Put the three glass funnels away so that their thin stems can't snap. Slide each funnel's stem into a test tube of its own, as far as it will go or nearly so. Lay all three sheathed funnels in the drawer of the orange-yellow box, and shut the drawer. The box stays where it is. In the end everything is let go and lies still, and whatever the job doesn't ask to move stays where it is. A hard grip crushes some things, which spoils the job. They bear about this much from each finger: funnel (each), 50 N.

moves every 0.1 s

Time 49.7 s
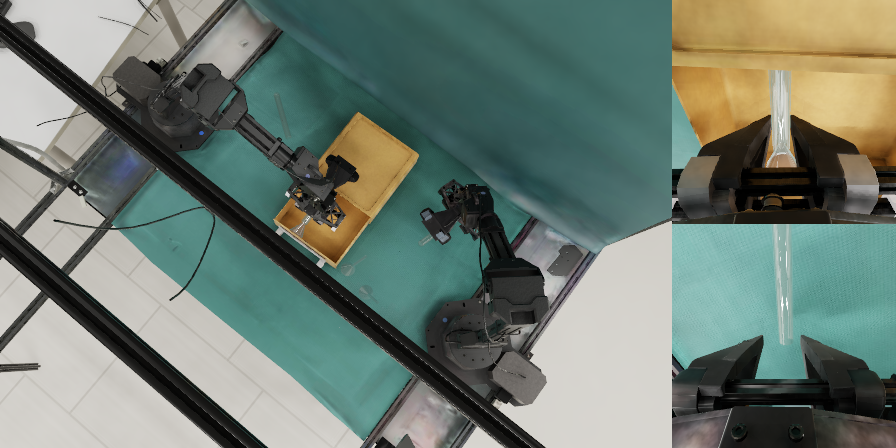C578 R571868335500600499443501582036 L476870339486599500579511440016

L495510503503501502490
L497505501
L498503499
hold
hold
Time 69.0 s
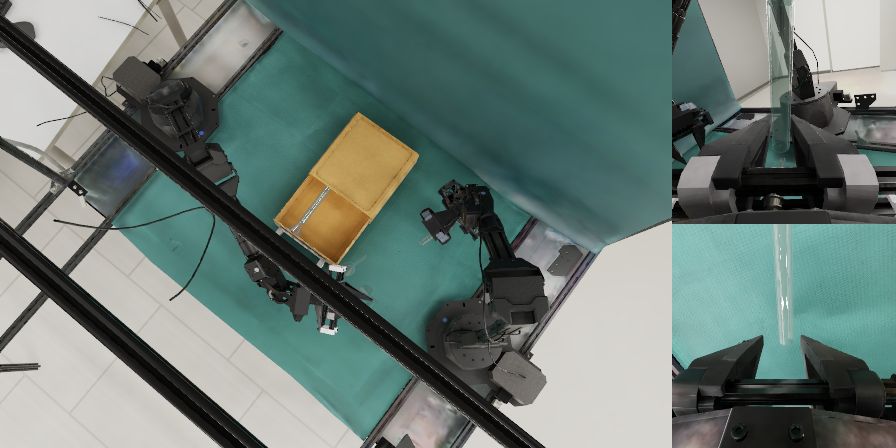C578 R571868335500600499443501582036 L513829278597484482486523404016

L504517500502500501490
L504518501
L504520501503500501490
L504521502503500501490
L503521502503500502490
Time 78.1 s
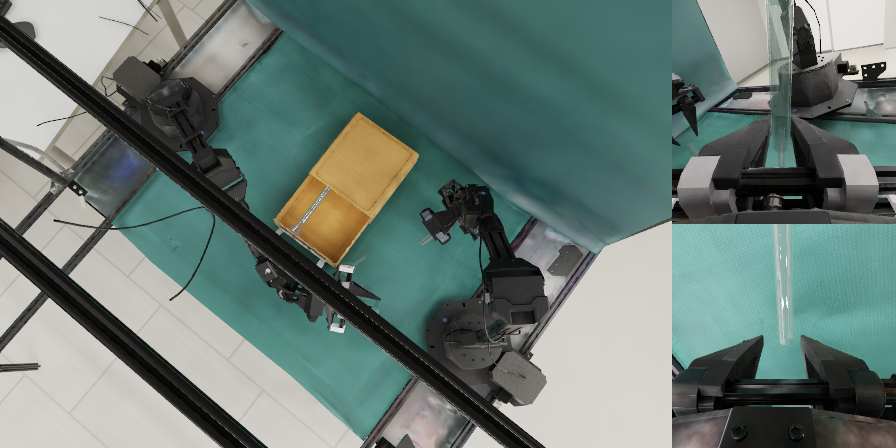C578 R571868335500600499443501582036 L519843279599496484485527405016

L499504500501496516490
L499502500500495519490
L501498501499495519490
L499496493504502515490
L496496485509509510490
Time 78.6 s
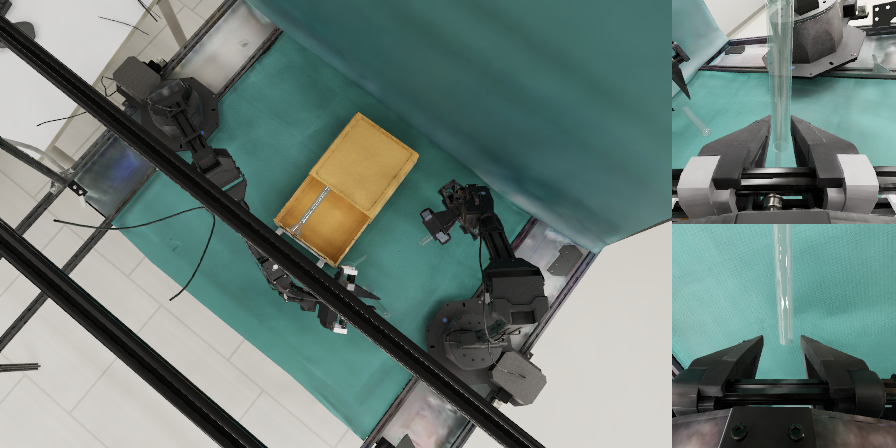C578 R571868335500600499443501582036 L519853280596524488481532407016

L495500486512513507490
L495504489513514506490
L495506494515514506490
L495506497515514506490
L494503498515514507490
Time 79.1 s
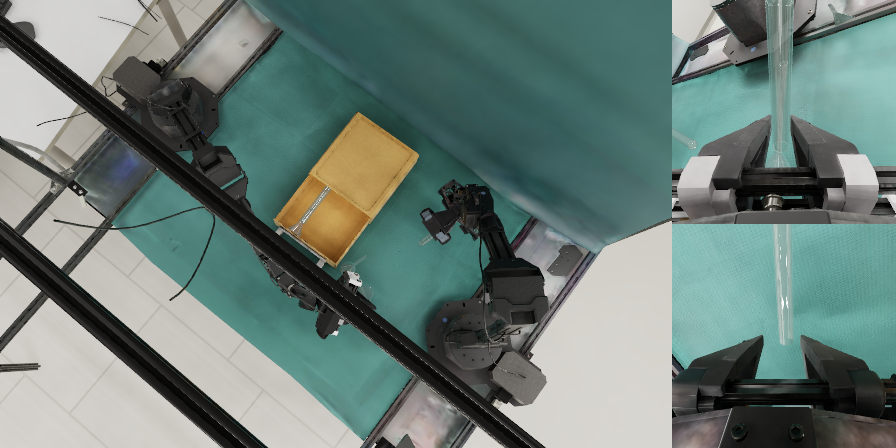C578 R571868335500600499443501582036 L516861276589539476458551425016

L494500498514514507490
L494498497514514507490
L493497497514514507490
L493496497514514507490
L492496497513514508490
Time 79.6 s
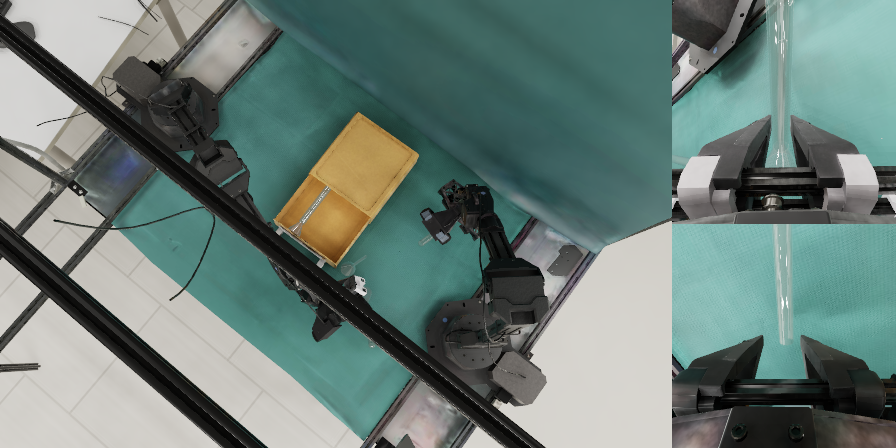C578 R571868335500600499443501582036 L514866275578555470438564454016

L492496497513513509490
L493496497512512509490
L493496496512512508490
L493498496512512508490
L491501497513513508490
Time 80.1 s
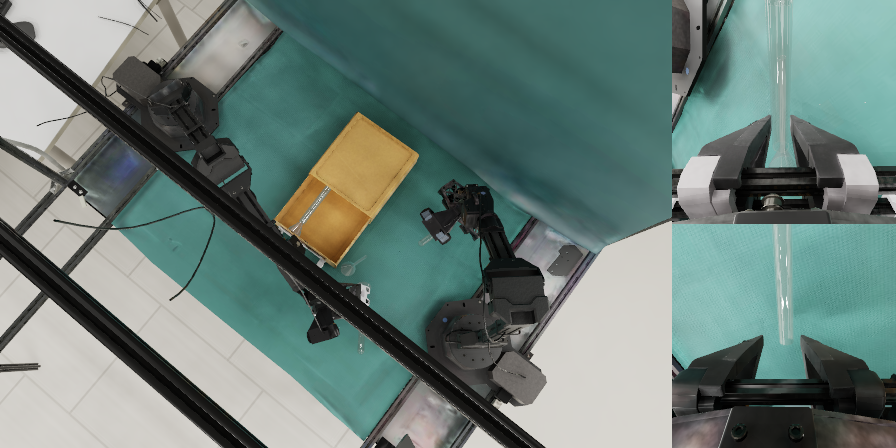C578 R571868335500600499443501582036 L511867275565570471424564486016

L490507499514513509490
L491508501513512508490
L492506500512511508490
L496497500507506505490
L498488498502502503490
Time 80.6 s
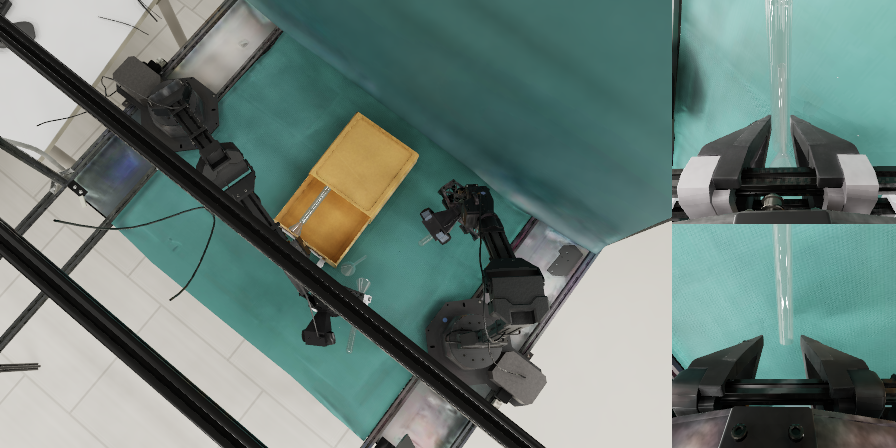C578 R571868335500600499443501582036 L508869276553581477418557511016

L500474498
L501466499
L503455501
L504441501496500498490
L506431503495500497490
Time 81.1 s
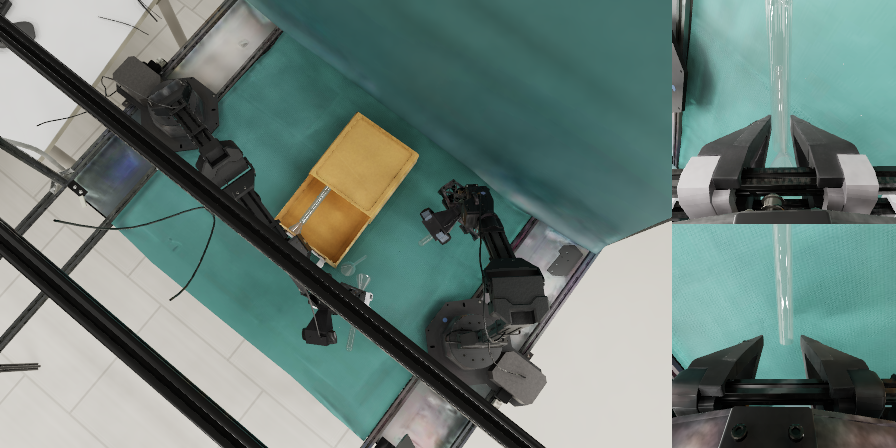C578 R571868335500600499443501582036 L508860277551583479417554512016

L507429505495500497490
L507432507495501498490
L508435510495501498490
L507441521499498500490
L504447531503495502490
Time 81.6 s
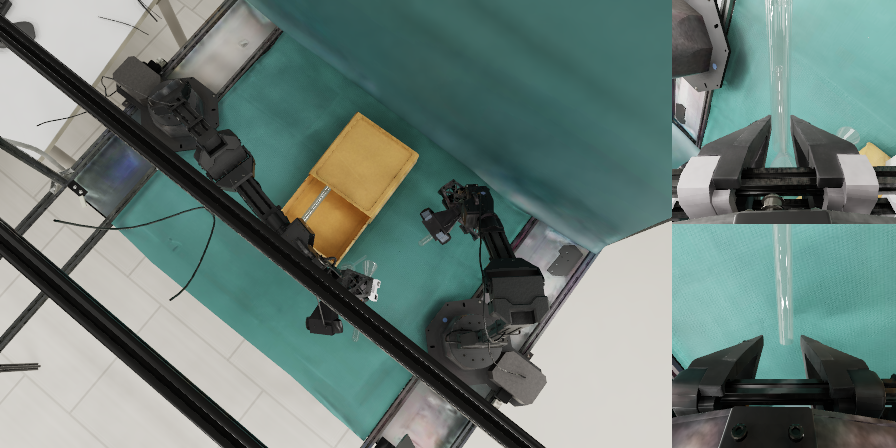C578 R571868335500600499443501582036 L511842284551584482416553512016

L501455537506493504490
L498462539507492505490
L496465539507492505490
L495467539507492505490
L495467539507493505490
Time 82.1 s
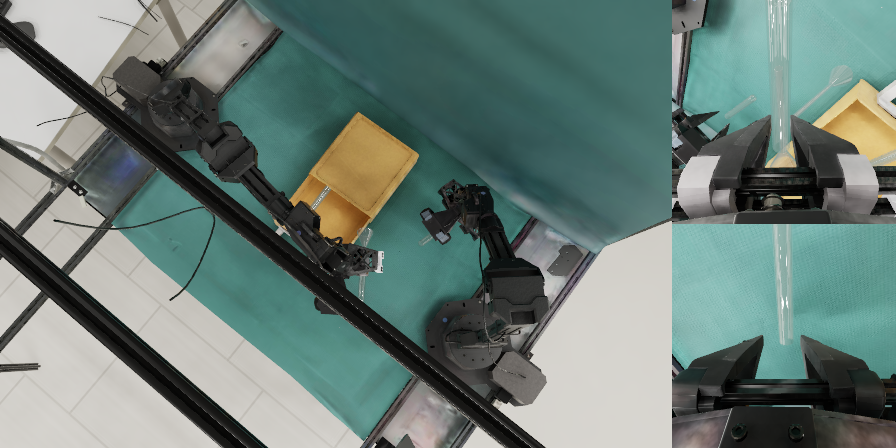C578 R571868335500600499443501582036 L510834302542591502410542509016

L494467540507493505490
L496473527504495503490
L495473527504495503490
L492474530505495504490
L491473536507494505490
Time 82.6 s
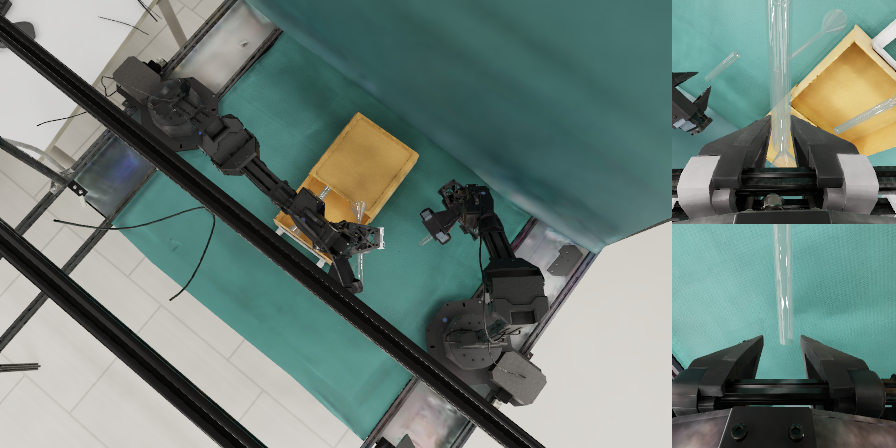C578 R571868335500600499443501582036 L507828316533593517406533504016

L494476528504495503490
L493480529505494504490
L490479533506493505490
L487478538507492507490
L491481527504495504490
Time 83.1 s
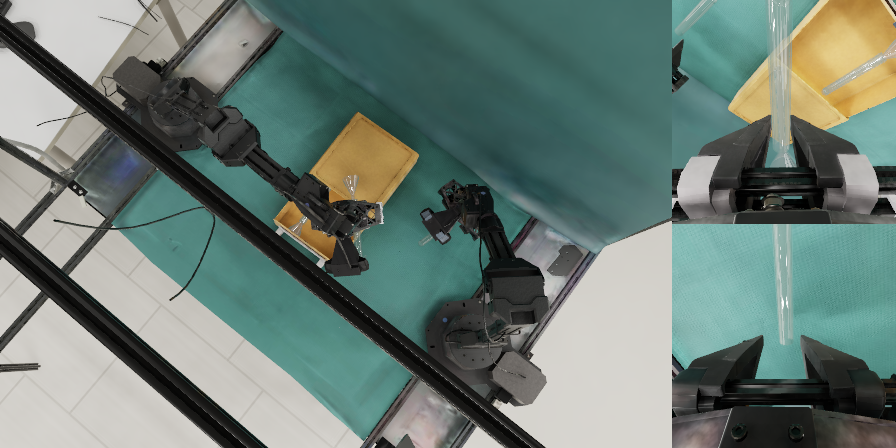C578 R571868335500600499443501582036 L505823330523593530403525497016

L493484529503491503490
L491483533502486503490
L492484527501487503490
L491485531502485503490
L489486533502482503490
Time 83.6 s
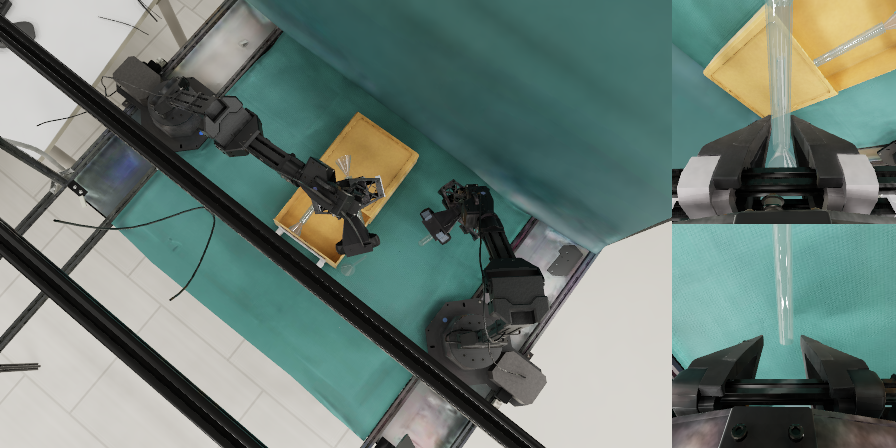C578 R571868335500600499443501582036 L502820343511592538405520478016

L485487536502479504490
L483489536502478505490
L482493533501478505490
L481495529501478505490
L480498524501478506490
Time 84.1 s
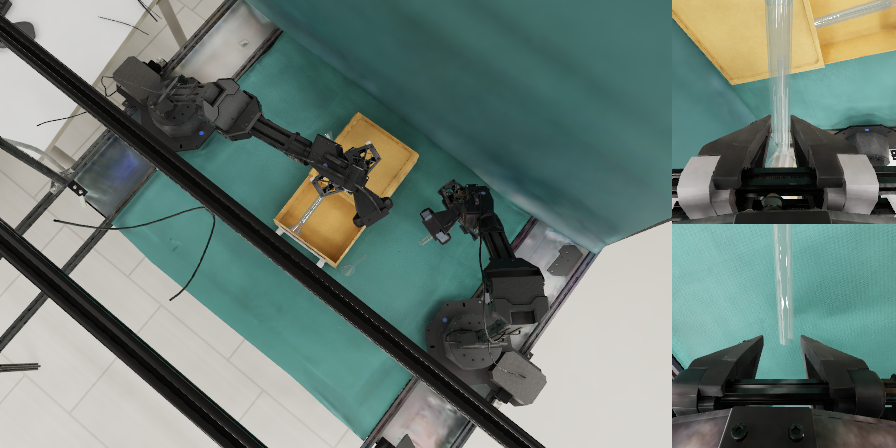C578 R571868335500600499443501582036 L496818357490590542417515447016

L479500521500479507490
L479502516500479507490
L478503513500479506490
L478505508499478506490
L478505503498478506490
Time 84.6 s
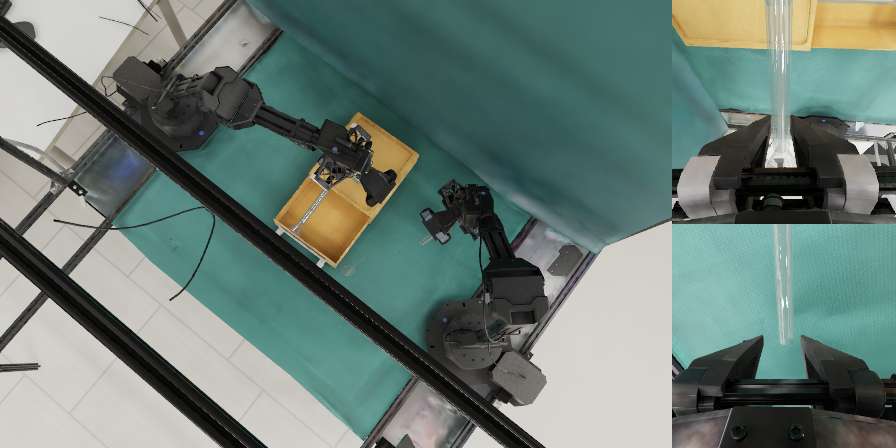C578 R571868335500600499443501582036 L488822363468588536440510421016

L479506499498479507490
L479507496497479507490
L480508491497479507490
L481508488496478507490
L483508484496478506490
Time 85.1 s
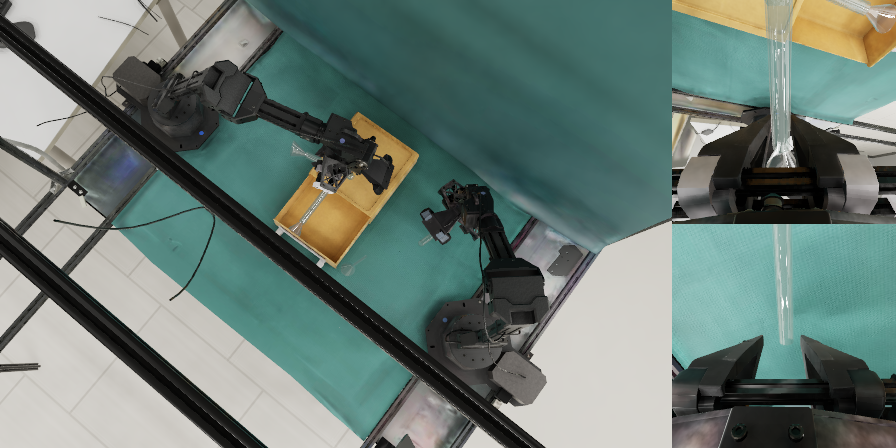C578 R571868335500600499443501582036 L481827361450584520471505405016

L484508481495479506490
L486507478495479506490
L487506476494478506490
L490506473494478505490
L492506472493478505490
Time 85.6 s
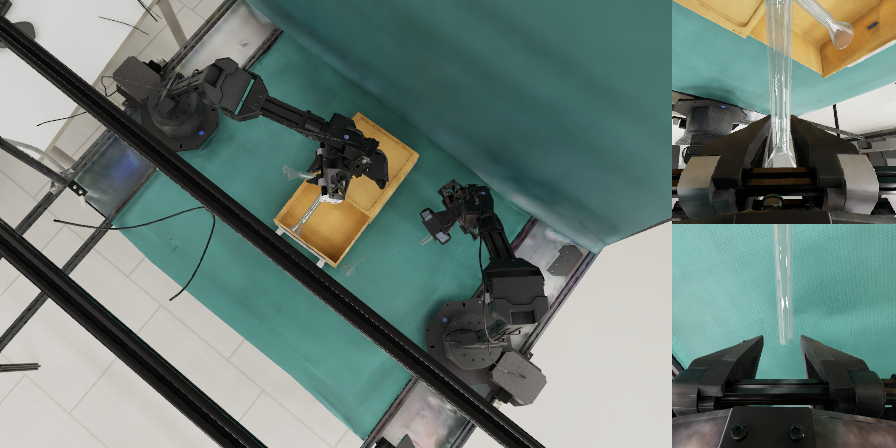C578 R571868335500600499443501582036 L476832351440580496505499400016

L495504470493478505490
L497504469493478505490
L501503468493478505490
L503503467492478504490
L505503469492479504490
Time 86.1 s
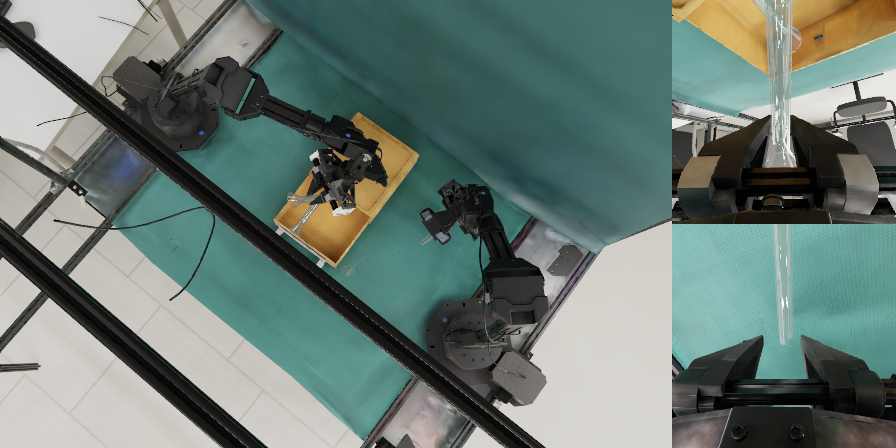C578 R571868335500600499443501582036 L477834337443576470539493408016

L506504473493481504490
L505502477494485504490
L502502486496491503490
L501502488496493502490
L502503488497493503490
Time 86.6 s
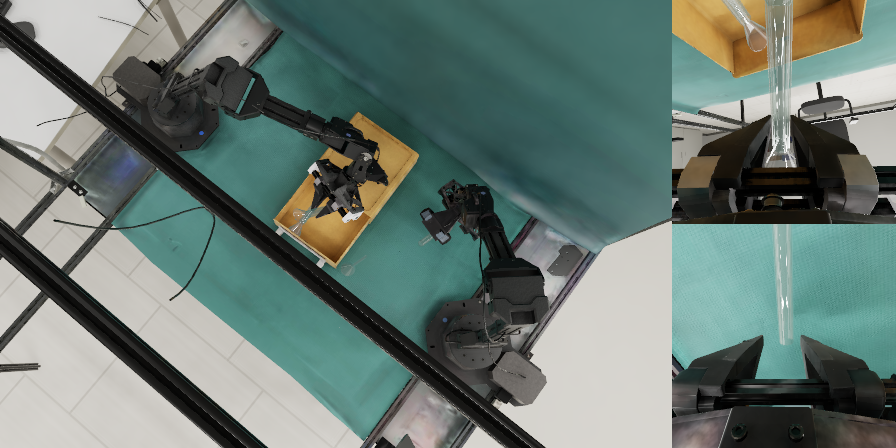C578 R571868335500600499443501582036 L480834330448573456555489417016

L502502489497493503490
L502502489497493503490
L502503489496493503490
L502504490497494503490
L501504491497494503490
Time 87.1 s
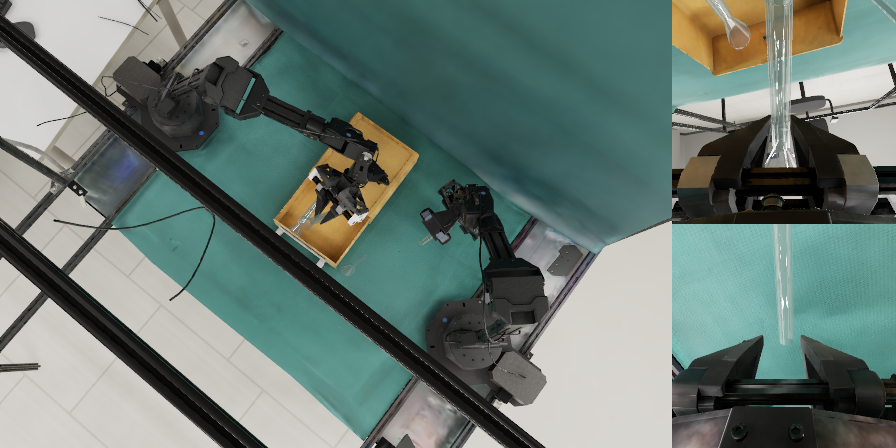C578 R571868335500600499443501582036 L483834326452571449563487423016

L500504493498496503490
L499504495498497503490
L497504497498499503490
L497504497498499502490
L497504498499499503490
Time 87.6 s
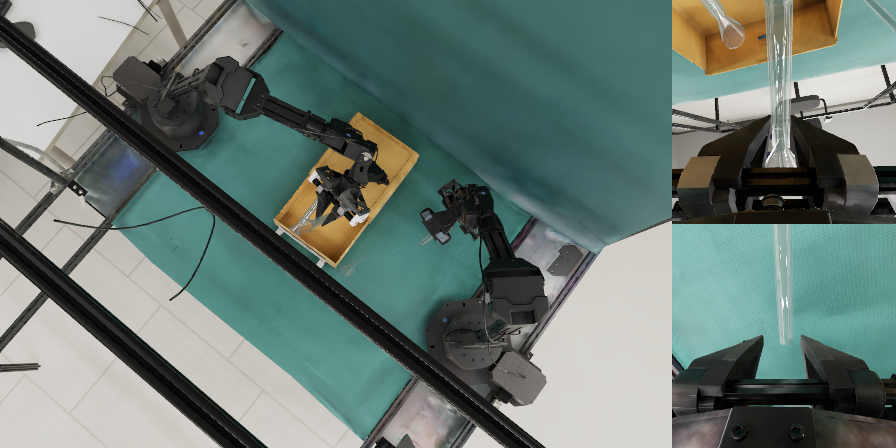C578 R571868335500600499443501582036 L483834325453571447565487425016

L497503498
L497502499
L498502499
hold
hold
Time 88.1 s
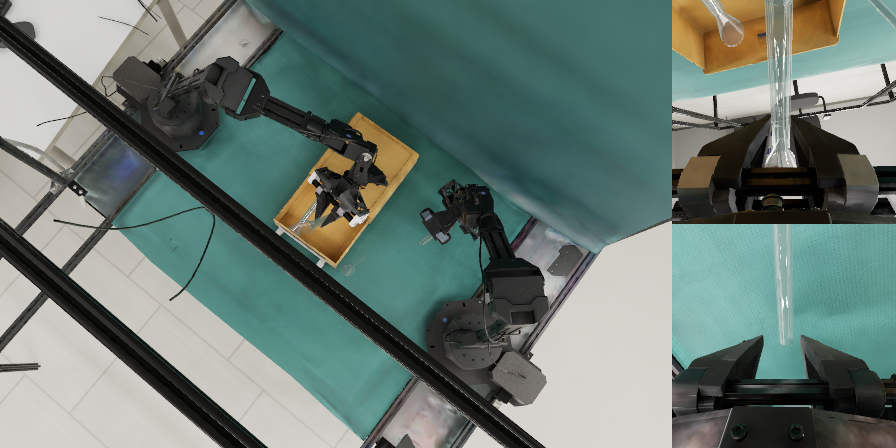C578 R571868335500600499443501582036 L483835325452569446566487426016

hold
hold
L505500494498495500490
L510500489497491500490
L512500487497489500490
L510500490497491500490
